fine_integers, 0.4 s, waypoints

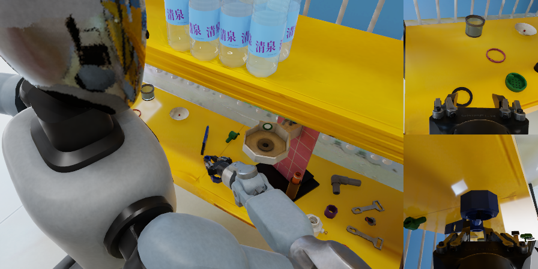R 400 214 50, 16 86 -49, -98 18 0, 24. L 154 712 56, 71 -6 -70, 1 -100 9, 64. Camera -61 -361 924, 42 56 -71, 80 -60 0
39978,21403,4953,-14049,16914,8250,2402,15361,71194,5603,28244,667,11793,6356

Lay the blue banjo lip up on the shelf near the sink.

39982,21402,4966,-14043,16920,8271,1294,14558,73898,5235,28862,-533,12112,6450
